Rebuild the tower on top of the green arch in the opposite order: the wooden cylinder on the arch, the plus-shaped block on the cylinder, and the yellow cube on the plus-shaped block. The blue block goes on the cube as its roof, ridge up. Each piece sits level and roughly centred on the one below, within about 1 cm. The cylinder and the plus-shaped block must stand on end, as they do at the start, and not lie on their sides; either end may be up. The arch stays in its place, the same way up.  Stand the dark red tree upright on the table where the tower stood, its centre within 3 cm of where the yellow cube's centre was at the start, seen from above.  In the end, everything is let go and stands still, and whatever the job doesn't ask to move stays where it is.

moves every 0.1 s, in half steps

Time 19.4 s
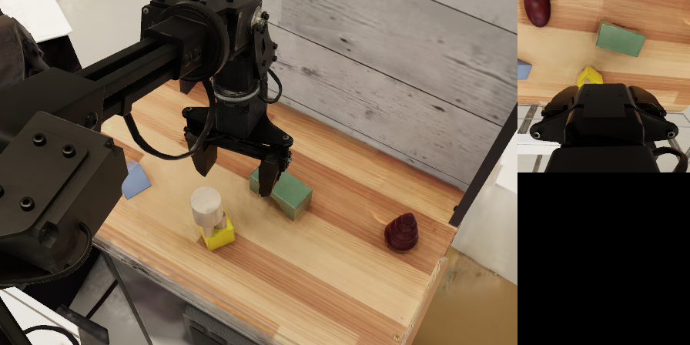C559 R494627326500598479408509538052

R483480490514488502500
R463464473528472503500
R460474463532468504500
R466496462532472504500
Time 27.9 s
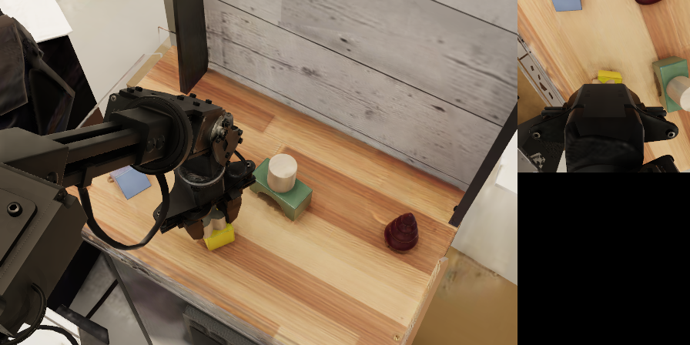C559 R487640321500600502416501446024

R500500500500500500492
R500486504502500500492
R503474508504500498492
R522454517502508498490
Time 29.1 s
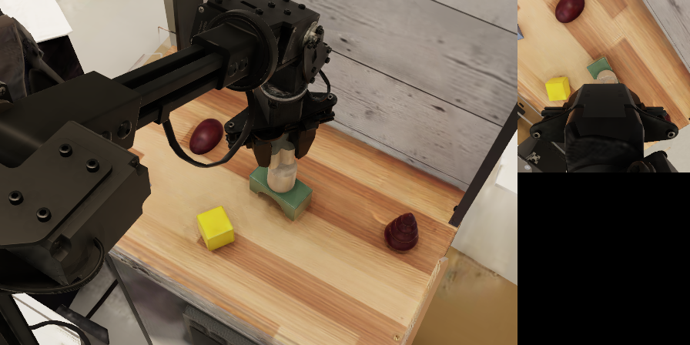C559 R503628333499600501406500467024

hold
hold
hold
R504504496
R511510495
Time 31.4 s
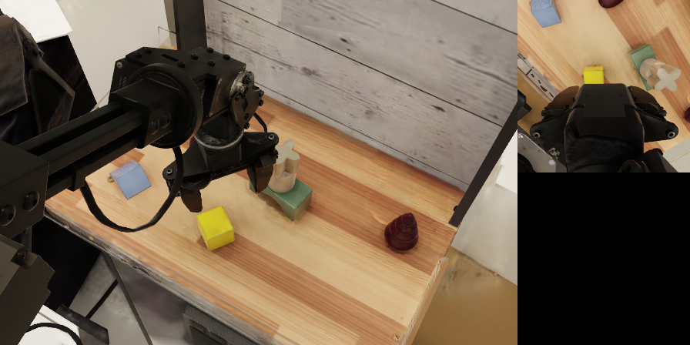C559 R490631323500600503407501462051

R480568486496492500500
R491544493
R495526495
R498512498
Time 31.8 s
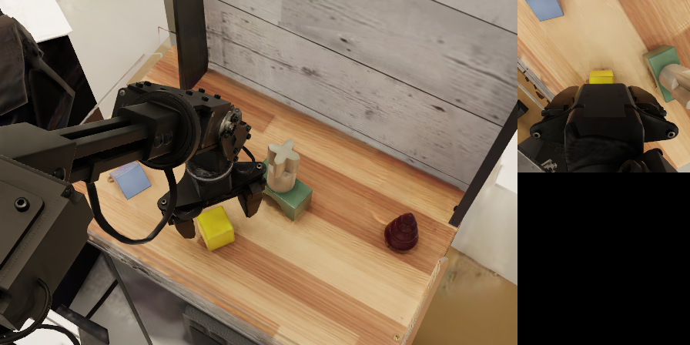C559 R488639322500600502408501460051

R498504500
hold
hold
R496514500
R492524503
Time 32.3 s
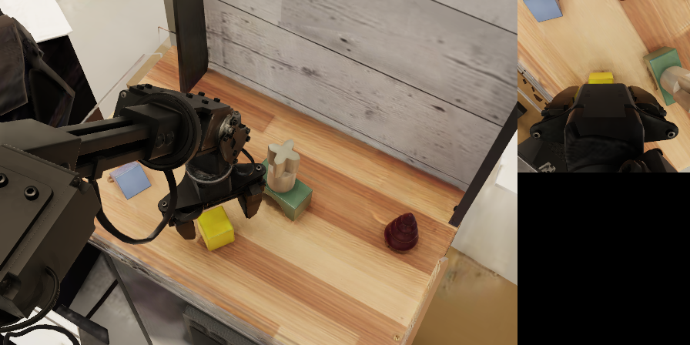C559 R488641322501600502408502460051

R492532499498500502492
R496532498498500502492
R498522498498500502484
R498512498498500502484
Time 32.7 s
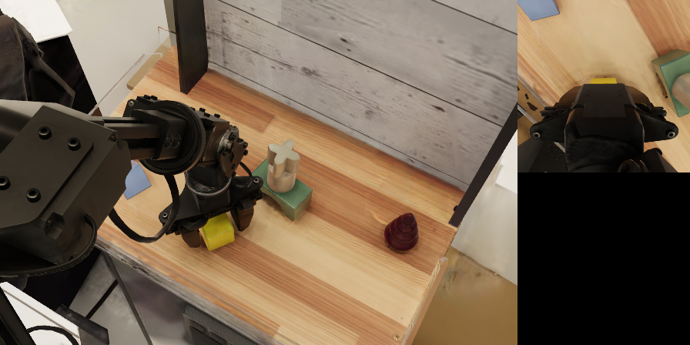C559 R488646322500600501408501460036

R498506498500500500484
R498502500500500500484
R498502500500502500484
R498502500500500500492
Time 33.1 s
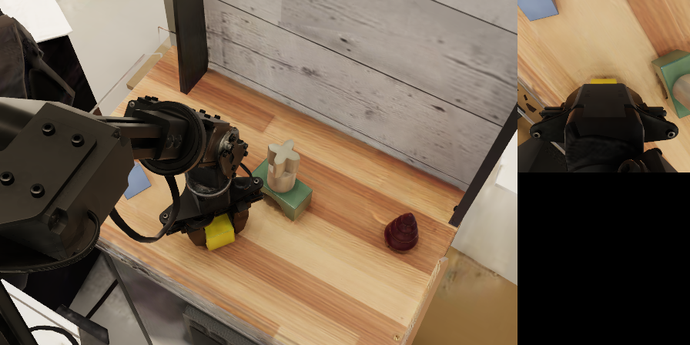C559 R488647322501600501408501460028

R500488504502500500492
R501474510504500498492
R509448509504504500490
R515426506502506500490
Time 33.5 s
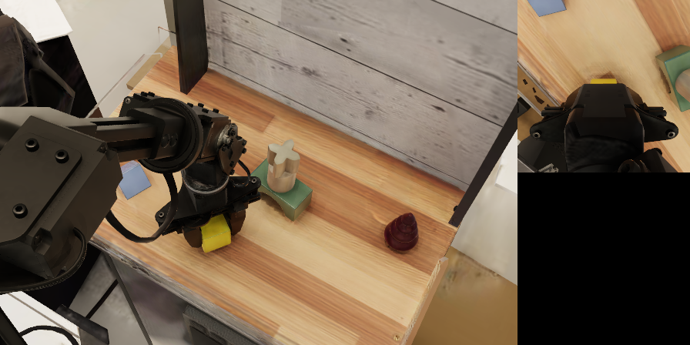C559 R487642321499600498409498460028

R530400522506508499490
R539386531506508499490
R556402541506508499490
R567420548504506500490
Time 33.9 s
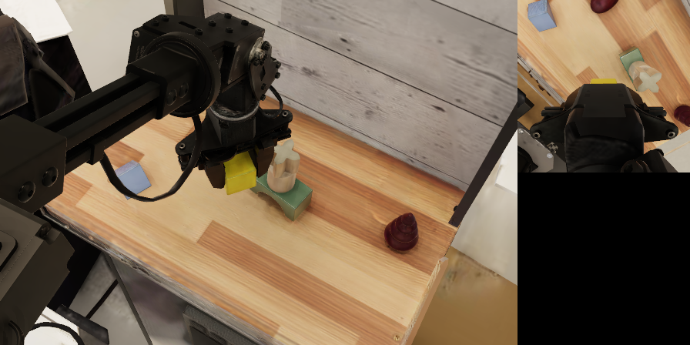C559 R495623328499600501407499464028

R562460541500506500490
R552490534500506500490
R527514513
R510520501
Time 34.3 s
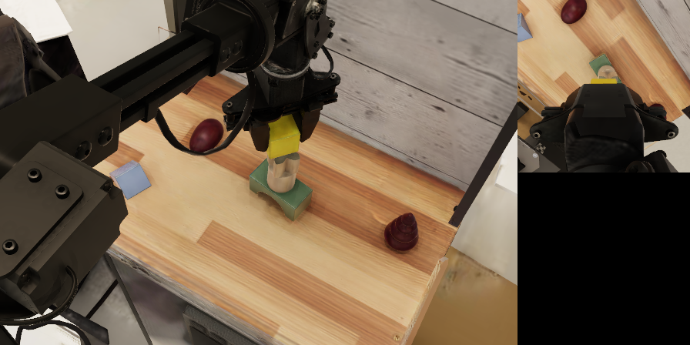C559 R503621334499600501406500467028

R500512498
hold
hold
hold
R504506500
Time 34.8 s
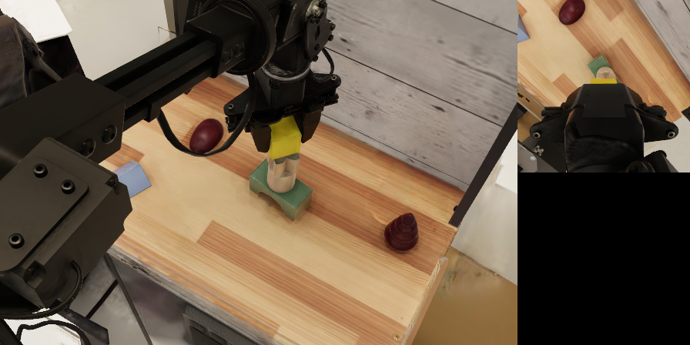C559 R503621334500600502406500467028

R506510501
R504514498
R502516498
R500514498
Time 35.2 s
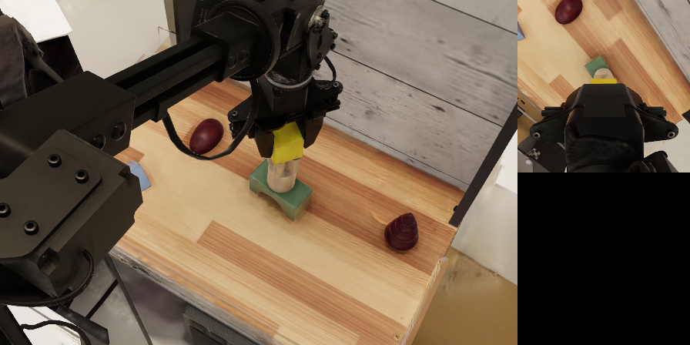C559 R504624334500600502406500467028

R502508498
R502504500500500500520
R500502500500500500520
R500502498500500500513
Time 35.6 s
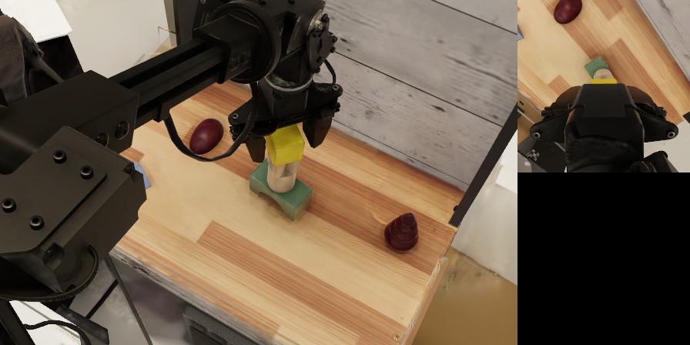C559 R504625334500600502406500467045

hold
hold
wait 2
R494460503502498500500
R489420509502494498500
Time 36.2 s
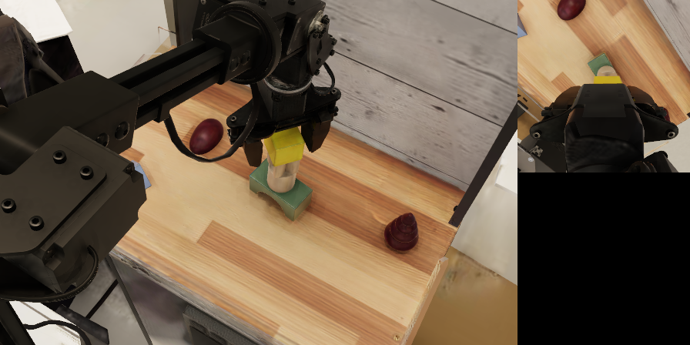C559 R503623333498600499406498467046

R454418513502492498500
R425420517506494497500
R404484515504488498500
R398538514504484496500
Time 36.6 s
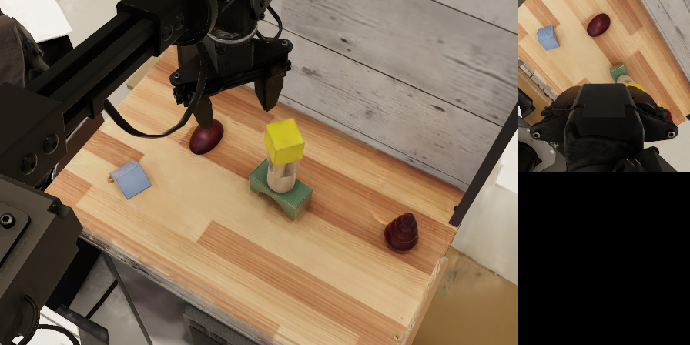C559 R490615336499600502408500462046

R398576508498482500506
R403590505494480501506
R413588504496482500500
R417588500494484499500
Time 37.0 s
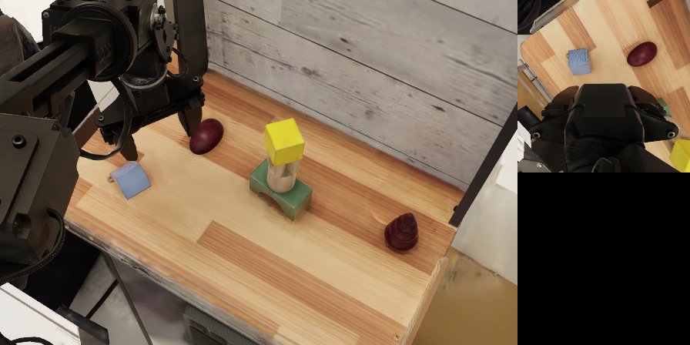C559 R472631338499600503413501452051

R434568500496486500500
R448552500498488500500
R472534499
R488524497
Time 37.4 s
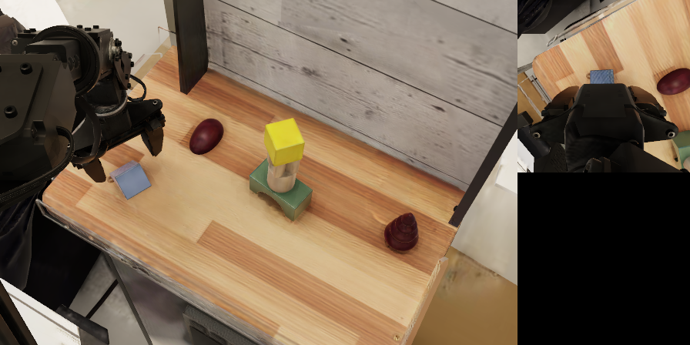C559 R464641339499600502416500445051

R496512498
R496506498
hold
hold
hold
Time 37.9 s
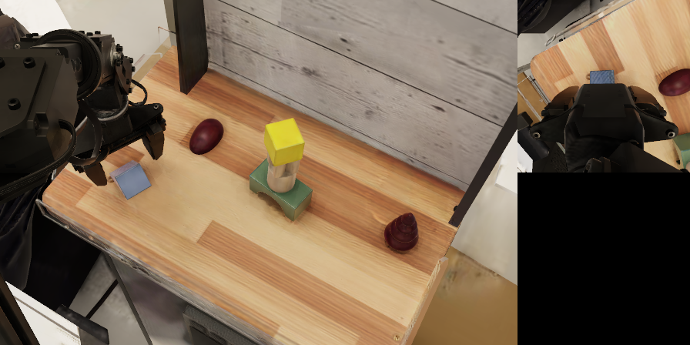C559 R464642338499600502416500446051

hold
R496510500
R498522498
R498526498498500500493
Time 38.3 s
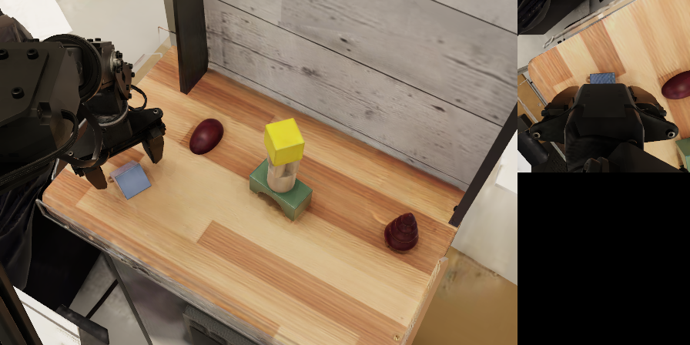C559 R464644338499600502416500446050

R498526496498502500493
R498518498500502500484
R500512498498500500484
R500504502500500500484
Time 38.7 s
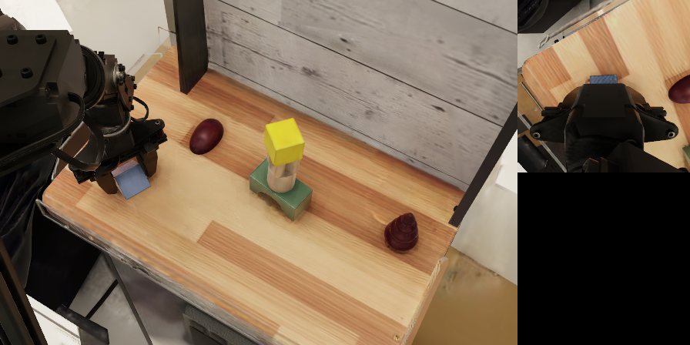C559 R463648338499600501416500446032

R500502502500500500484
R500500500500500500484
R500498502500500500492
R499486506502500500492
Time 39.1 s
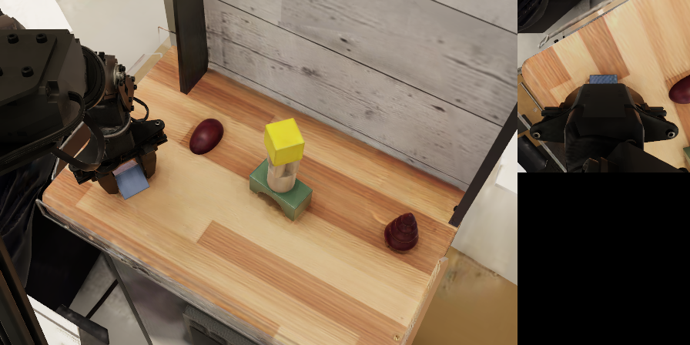C559 R463648338499600501416500446030

R499472510504500500492
R523448507504504500490
R548430500502508498490
R570408502506510499490
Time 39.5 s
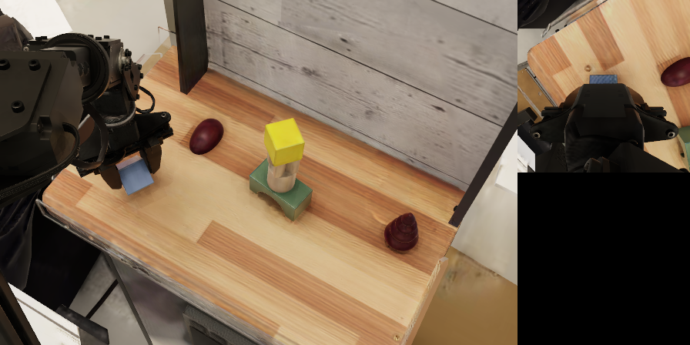C559 R467640336499600498414498449030

R593398499506514499490
R601396498506518499490
R603398496506520497490
R606408492504520496490
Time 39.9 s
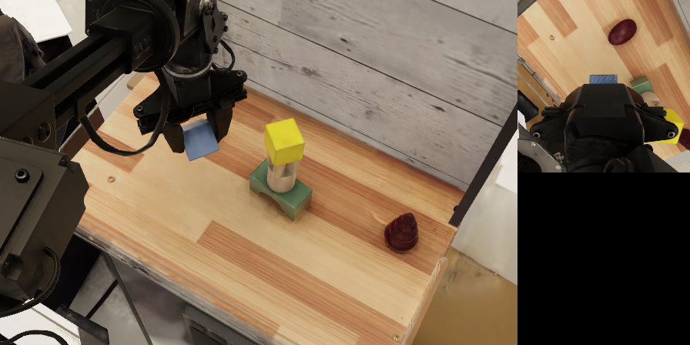C559 R486622335499600499409498459030

R608414490504518496490
R594452491502516498490
R577486493500512498490
R541510493498506500490
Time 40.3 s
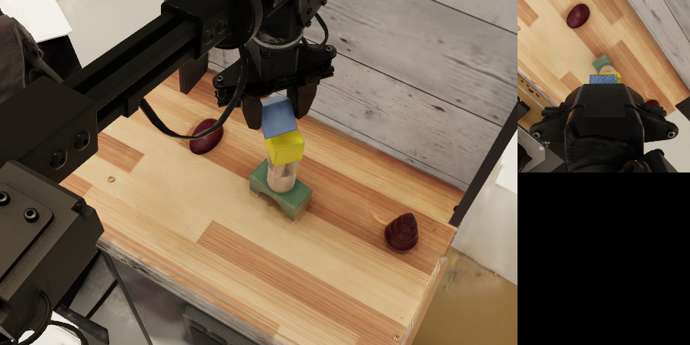C559 R502613334500600502405501468030

R517522494
R504512496
R502504496
hold
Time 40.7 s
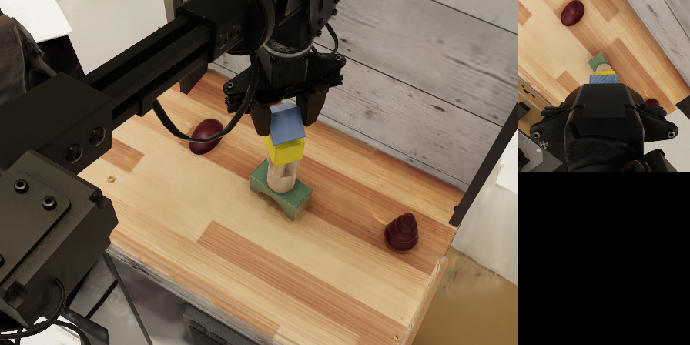C559 R503615334500600501405501469030

hold
hold
hold
R504504498
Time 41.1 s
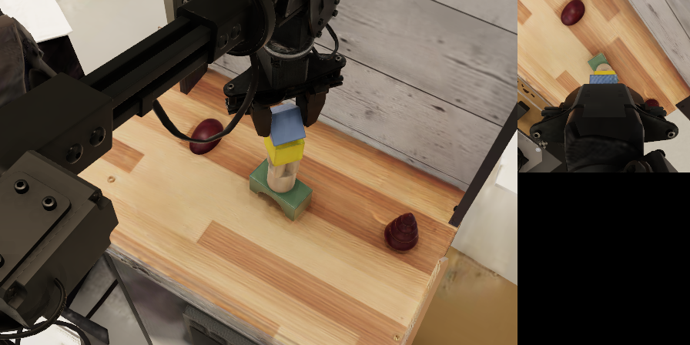C559 R504615334500600501405501468030

R504508496
R502512496
R502516498
R502512498
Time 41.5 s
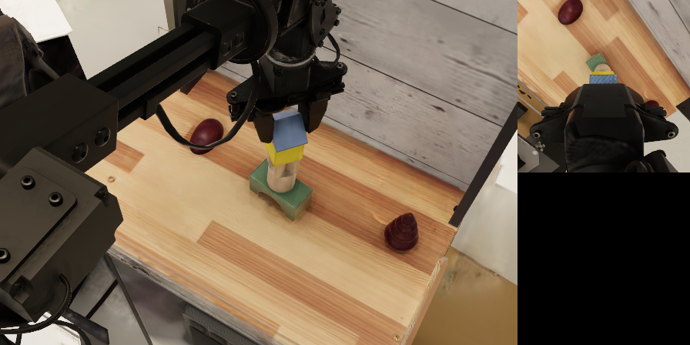C559 R504618334500600502405501468030

R502508498
R500504498498498500520
R502504498498500500520
R500502498500500500513
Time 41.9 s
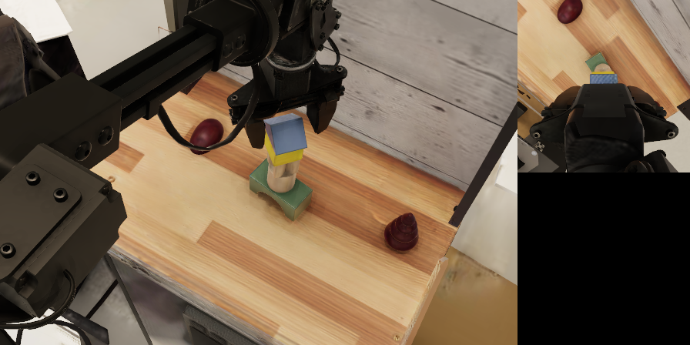C559 R504618334500600501405501468047

hold
hold
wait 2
R506460499502496498500
R511424495502494498500
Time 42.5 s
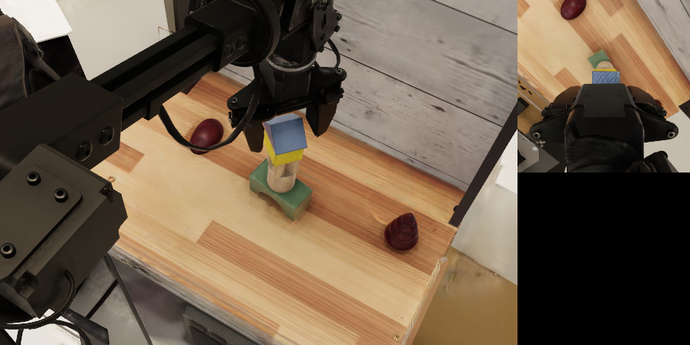C559 R504617332499600499406499466048

R542452467504476498500
R569492440506456497500
R586540440502450500500
R586572456498442504500
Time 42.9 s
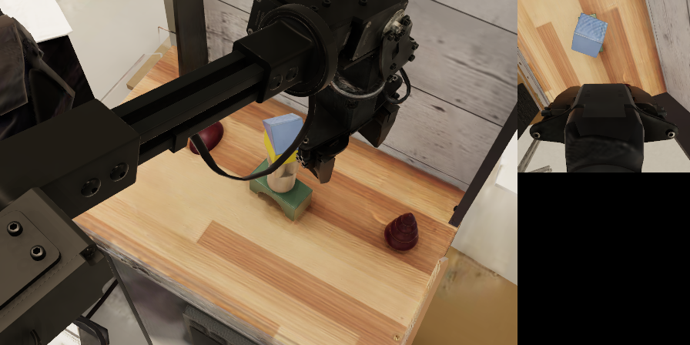C559 R519616324503600502426504433048

R585578480500440504500
R583580496500440502500
R566562502500452500500
R546548501502462502500
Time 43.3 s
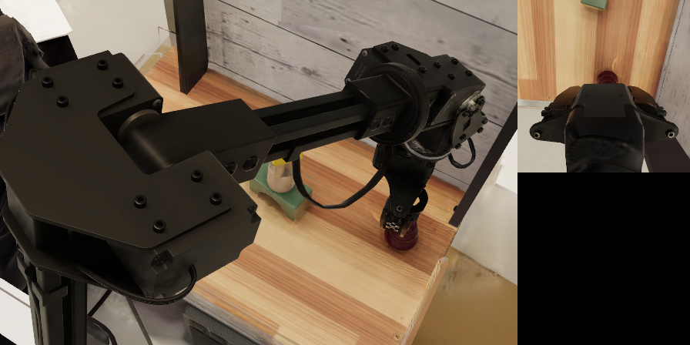C559 R533631322501600500461501408048

R520538498502480502500
R503530494498500502500
R496514500
R498504502
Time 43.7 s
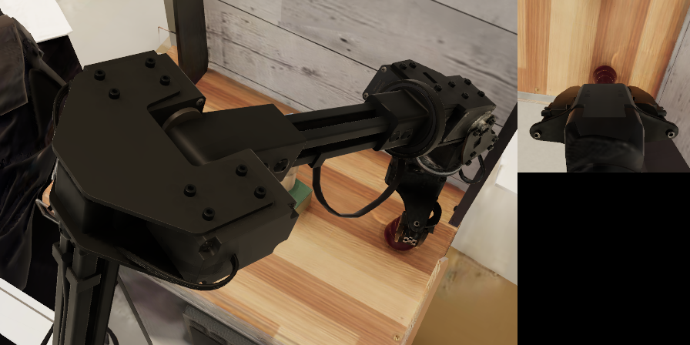C559 R535635321501600500466501406048

R498502504
R498502502
R498502502
R498502502
hold
R491516507500498500500
R488532513502496500500
R491538509500498502492
